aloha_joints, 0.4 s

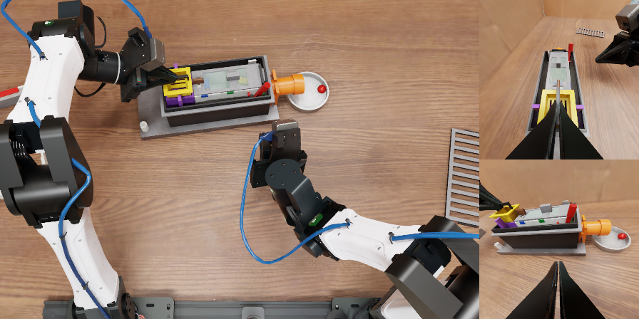R joints 45 92 28 37 23 23, 331 -19 98, 86 30 -42, 25 -95 -17, 3. L joints 7 124 102 -66 58 88, 438 162 149, 12 -84 -53, -99 -14 0, 4. Camera 28 35 895, 31 -1 -95, 0 -100 1
[0.118, 2.164, 1.778, -1.154, 1.005, 1.541, 0.05, 0.781, 1.612, 0.492, 0.641, 0.395, 0.397, 0.04]

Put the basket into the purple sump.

[0.116, 2.178, 1.761, -1.129, 1.008, 1.544, 0.00, 0.781, 1.612, 0.492, 0.641, 0.395, 0.397, 0.04]
